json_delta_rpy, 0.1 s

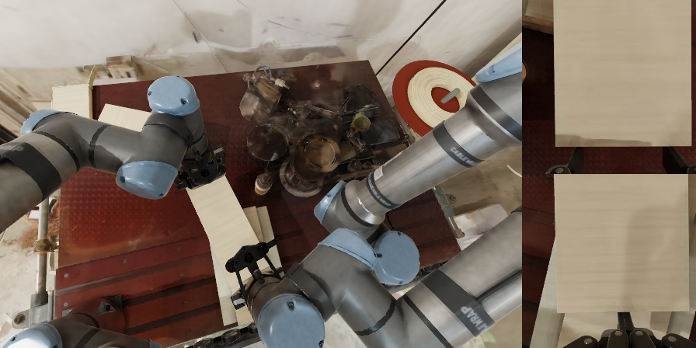R 25 -47 115, 12 3 -99, 25 -97 0, 0. L 316 30 106, -11 -3 -99, -25 97 0, 72. Camera 83 -1 748, 30 -19 -93, -24 -96 12

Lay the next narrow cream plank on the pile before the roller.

{"right": {"position": {"x": -5.3, "y": 0.1, "z": -0.3}, "rotation": {"roll": 0.0, "pitch": 0.0, "yaw": -0.7}, "grip": 0.00}, "left": {"position": {"x": -4.3, "y": -3.4, "z": -0.1}, "rotation": {"roll": -0.1, "pitch": 0.0, "yaw": -0.8}, "grip": 0.81}}
